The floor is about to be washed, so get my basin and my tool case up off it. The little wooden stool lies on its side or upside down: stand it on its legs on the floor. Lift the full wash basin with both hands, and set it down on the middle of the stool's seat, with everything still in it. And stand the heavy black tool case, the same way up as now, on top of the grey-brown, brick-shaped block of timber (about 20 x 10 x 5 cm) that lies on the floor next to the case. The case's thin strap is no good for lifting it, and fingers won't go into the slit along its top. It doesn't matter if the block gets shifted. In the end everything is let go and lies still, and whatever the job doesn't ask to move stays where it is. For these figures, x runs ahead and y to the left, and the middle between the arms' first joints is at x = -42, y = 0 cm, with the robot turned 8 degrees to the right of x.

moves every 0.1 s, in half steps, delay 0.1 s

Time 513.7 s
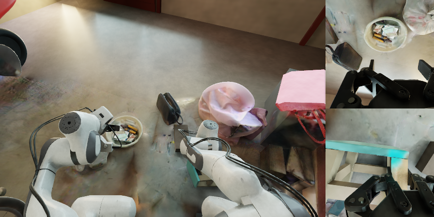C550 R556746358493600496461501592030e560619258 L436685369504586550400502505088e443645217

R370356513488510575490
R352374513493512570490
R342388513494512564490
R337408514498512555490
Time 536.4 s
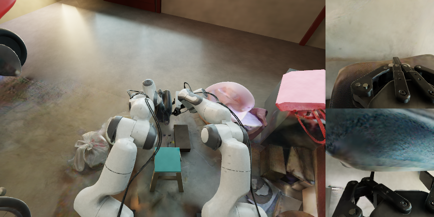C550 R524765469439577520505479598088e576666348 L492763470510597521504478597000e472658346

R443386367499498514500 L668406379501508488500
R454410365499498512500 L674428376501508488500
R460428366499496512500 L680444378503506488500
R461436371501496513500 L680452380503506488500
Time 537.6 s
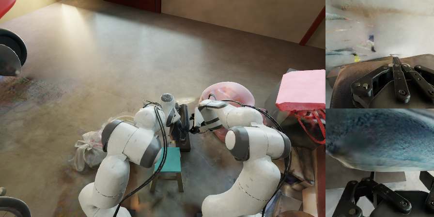C550 R553759423439576522511480597088e587632321 L521757426509598519511480597000e477634320

R423448422501488515500 L637454426509500486500
R409464449501486515500 L625472452509500486500
R398482472502488517500 L614488474509500486500
R392486489502488517500 L608492493509500486500
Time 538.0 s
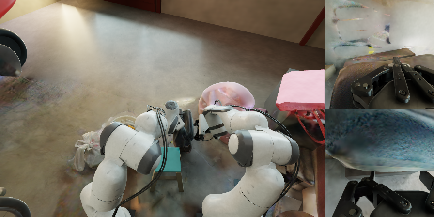C550 R558761411440577522511480597088e587628315 L526759414509598518511481597000e477631316

R389490500502488517500 L607494505511500488500
R389486511503488515500 L608492513511500486500
R390482515503488515500 L611490518511500486500
R393488511501488515500 L609490518509500488500
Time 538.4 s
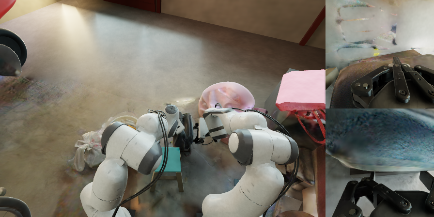C550 R558765409439576522511480597088e587629316 L526763411509598519511481597000e478631316

R394500506497488512500 L605496515506500489500
R423506508499490506500 L580500517506498491500
R449512509500494502500 L557506521505498495500
R479516512501498496500 L530512523502496498500
R509520516502502490500 L503516525502494502500
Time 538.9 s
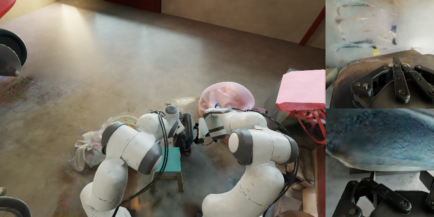C550 R558766409440576523510479597088e587629316 L526763411509598519511480597000e478631316

R507518516502502490500 L505516526
R505516513502502492500 L505516526
R501512513501500494500 L509514524
R502510511 L509512524
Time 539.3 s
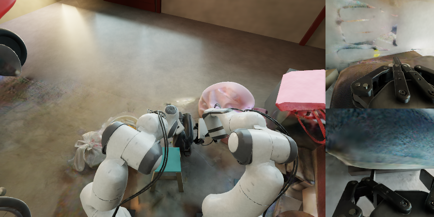C550 R559767409441578523511479597088e587629317 L525764411508598518511481597000e478632316

R502510511 L511508527
R502510511 L511506527
R500508510 L511506527
R498506510 L511504525
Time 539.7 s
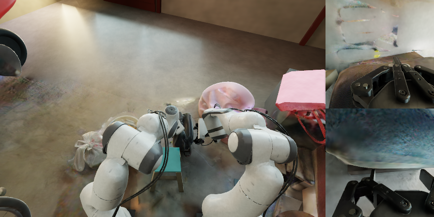C550 R559767409442578524510478597088e587629317 L525765412508598518510481598000e478632317

R498504508 L512502521
R501502506 L511500515
R501500504 L512498509
L511496506
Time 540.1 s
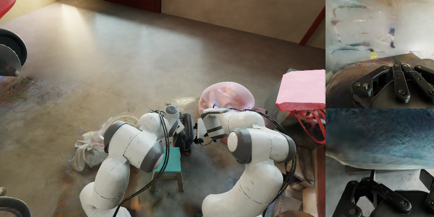C550 R558768411443579524510478597088e587630318 L525766414507598519509480598000e479633318

L509496504
L509496504
L510496502
L510496502
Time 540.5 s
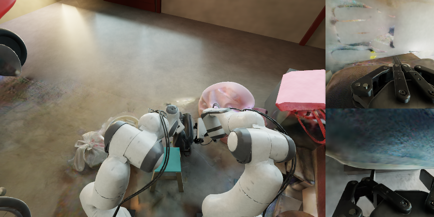C550 R559768411443579524510478597088e587630318 L525766414507598519509480598000e479633318

L510496502
L510496502
L510496502
L510496502
L510496502
L510496502
R517494498499502496500 L495494503
R533490497498502489500 L483492504
R550462497500500482500 L452478506
R559432494499500475500 L421464505
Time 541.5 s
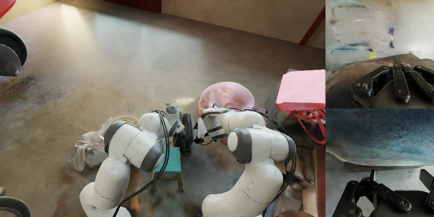C550 R561768411445580523509479597088e587630317 L525766415507598520509480598000e479633318

R555384494501500469500 L385440503
R545346489501498466500 L357418498498500500500
R503322478503492468500 L333416488493488496514
R466314466504484474500 L321422477487476495505
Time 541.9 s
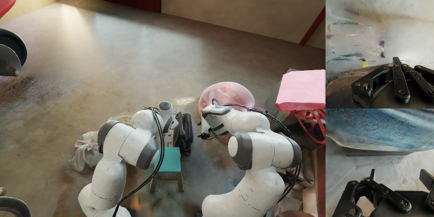C550 R570759414456587523506478597088e585626311 L516761420507597522507478597000e475632319

R425324459504476480493 L316442470481464492507
R404340454504470482493 L319458467480456489500
R377370455504460482490 L325470466479448485509
R359392459506454483495 L331476467477444485505
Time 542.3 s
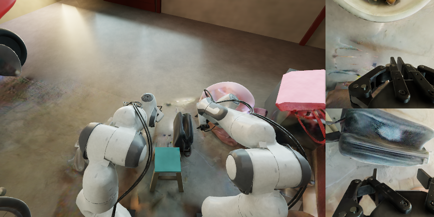C550 R561730412466591521490474596080e576618293 L487751424506598519487482597011e463626315

R339426467506448483490 L337476469477442483509
R330452471506444483494 L342476472477442483505
R324482474506442481489 L345472478478442481510
R323500478506440481494 L348470485478442481506
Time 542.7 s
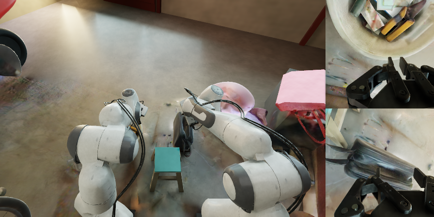C550 R538718408471594517464472589069e571617285 L462749425506599513458491590021e456624315

R324522482506442483490 L349470490480440481510
R324538490505442485495 L350472494480440481505
R327558497505446485490 L351478496480442481509
R327572503505448487495 L352482501480442481505
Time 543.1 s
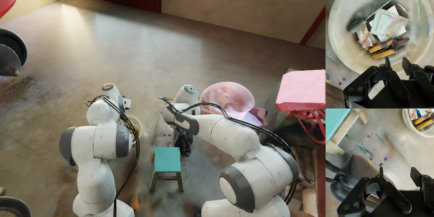C550 R512720403477597513436475573058e568618290 L437745425510599508433501574032e450625317

R327582503505450489491 L362484503480444481508
R327588503505450489495 L372486505481448484500
R335594505504454491492 L401500505485458484507
R343598507504458491500 L423514504487464487500
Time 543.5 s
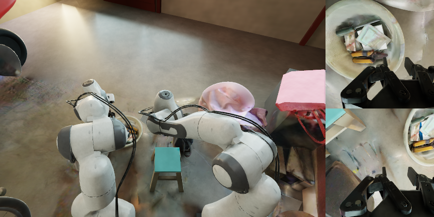C550 R489732401484598512418480554048e564623304 L415743427514599504415510552041e446628323

R375602512501468494500 L461540500488476487500
R408608519501478496500 L486558497492484490500
R442592522498488500500 L503558495494492490500
R466574523500494500500 L511548494496496491500
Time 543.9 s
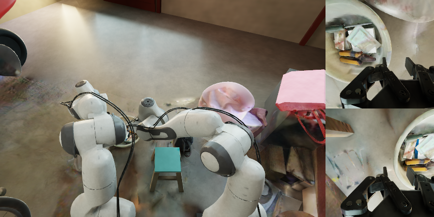C550 R472746400486598511410483540044e558631317 L407749428516599502409514540044e444633329

R478544518 L509524496500498492500
R483520513 L504506499503498495500
R484504507 L500492498503498495500
R487498503 L501488496503498495500
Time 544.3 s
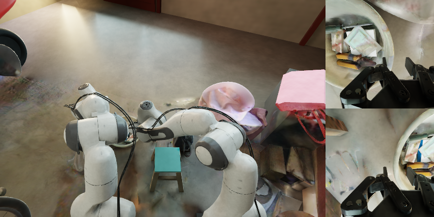C550 R470754403486598510410483539044e556636323 L408755428517599499409516539044e445636333

R487498501 L501488494504498493500
R490500500 L502490492504498493500
R492502498 L502490490503500495500
R494502499 L504492491
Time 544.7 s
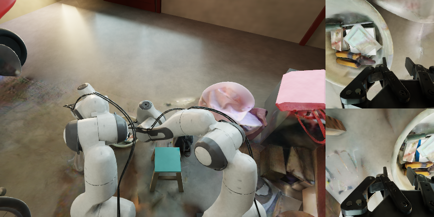C550 R469753403486598511409483538044e555636323 L407755429518598501409516537044e444636333

L506492489
L506492489
L507494487
L505498489
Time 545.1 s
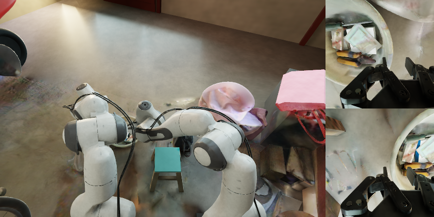C550 R469753403486598511409483538044e555636323 L408754429519598502409517538044e444635332

L504500493
L503500497
hold
hold
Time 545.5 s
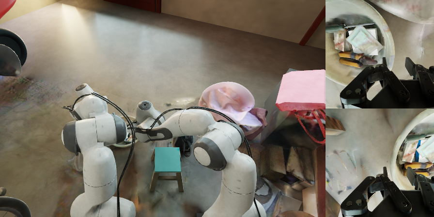C550 R469754403486598511409483538044e555636323 L408753427519598502409517539044e444634331

hold
R498514500 L504516501
R496530501 L506532501
R491554502 L508558500
R487574505 L510580502
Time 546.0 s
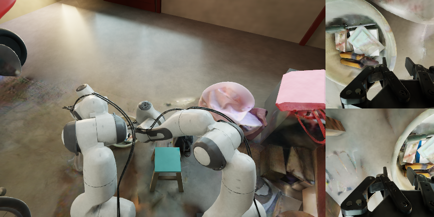C550 R469755403486598510409483538044e554637324 L409754427520598501410518539044e444635332

R486574507 L507582508
R488566510 L504578511
R492542510 L497554514
R494518511 L493532515
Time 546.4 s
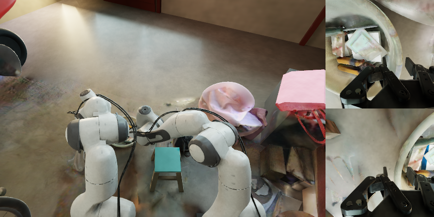C550 R467766402485599509409483538044e552641327 L412764425520598500410519539044e445637334

R497502512 L489518514
R498496510 L488510516
R501496506504502499460 L489510514504498501460
R501498504502502498460 L489510514504498501460
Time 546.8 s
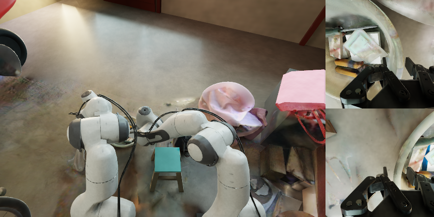C550 R466767403485598509409482538043e551643329 L412766425520598500410518539042e445638336

R502500502502500498460 L491510512502500500460
R502500502502500498468 L494510509500500502469
R502500500500500500477 L496506509500500502478
R500500500500500500482 L501506506500500500483
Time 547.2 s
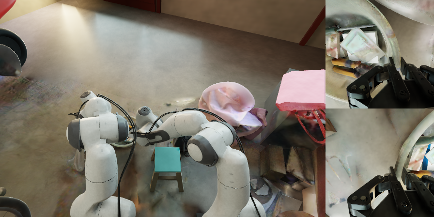C550 R467767404485598510409483538018e551643329 L411766426520598501409518538018e445638336

R500500500500500500483 L501506506500500502483
R500500500500500500483 L501506506500500502483
L501506506
L501506506
L501506506
L501506506
L501506506
L501506506
L501506506
L501506506
L501506506
L501506506
L501506506
L501506506
L501506506
L501506506
L501506506
L501506506
L501506506
R500486500 L501492506
R500474500 L501480506
R505442497 L503448503
R508410493 L506416499
R518370483 L517376487
R529340471 L526344473
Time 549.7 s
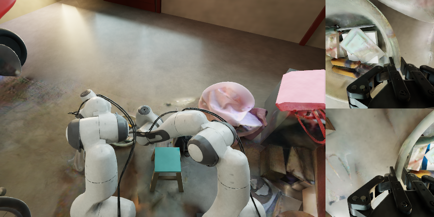C550 R466764405485598511409482538018e552641327 L411763428519598502409517539018e444637334

R542322458 L538326455496498499490
R553318446498494500490 L548322439
R566328433498492500490 L560332423497496497490
R577342421497490497490 L567344410497494497490
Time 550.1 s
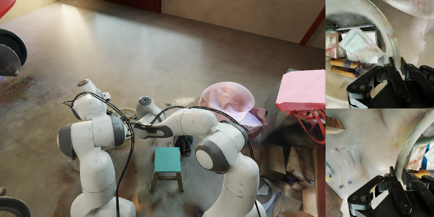C550 R469742404485598512410481540017e556632317 L414742427518598503409516539018e444629324

R585356410497490497490 L577358398497494497490
R591364403497490497490 L583366391496494499490
R596374398498490498490 L588374386496494499490
R601380395498490498490 L591380385497494497490
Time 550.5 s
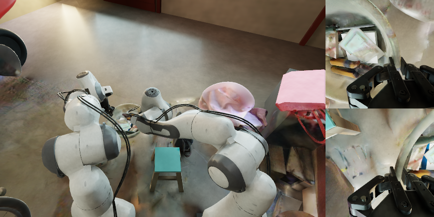C550 R479722396484598511409481538017e562622301 L423722419518598503409516537018e443621307

R606394390498490498490 L598394380497494497490
R611406387498490498490 L601406375498494498490
R616430382500490498490 L606428370498494498490
R619448379500490498490 L609444366
